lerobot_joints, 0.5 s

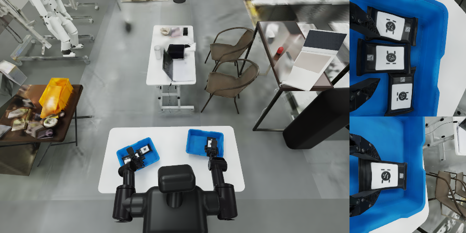R joints -11 -9 3 -66 -16 25 -7, 540 -313 40, 70 -12 -71, -17 -98 -1, 63. L joints -3 10 7 -87 48 53 40, 425 326 34, 36 17 -92, 51 -86 5, 91. Camera -114 -18 1574, 54 1 -84, -1 -100 -2
{"right_j1.pos": -11.1, "right_j2.pos": -9.2, "right_j3.pos": 2.6, "right_j4.pos": -66.1, "right_j5.pos": -16.1, "right_j6.pos": 25.3, "right_j7.pos": -7.4, "right_grip.pos": 61, "left_j1.pos": -3.1, "left_j2.pos": 9.6, "left_j3.pos": 7.1, "left_j4.pos": -86.6, "left_j5.pos": 47.9, "left_j6.pos": 52.9, "left_j7.pos": 40.1, "left_grip.pos": 88}

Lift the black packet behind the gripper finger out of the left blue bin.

{"right_j1.pos": -13.0, "right_j2.pos": -9.1, "right_j3.pos": 3.5, "right_j4.pos": -60.5, "right_j5.pos": -16.0, "right_j6.pos": 21.5, "right_j7.pos": -6.9, "right_grip.pos": 94, "left_j1.pos": -4.8, "left_j2.pos": 10.6, "left_j3.pos": 5.5, "left_j4.pos": -82.4, "left_j5.pos": 47.4, "left_j6.pos": 50.7, "left_j7.pos": 38.2, "left_grip.pos": 41}
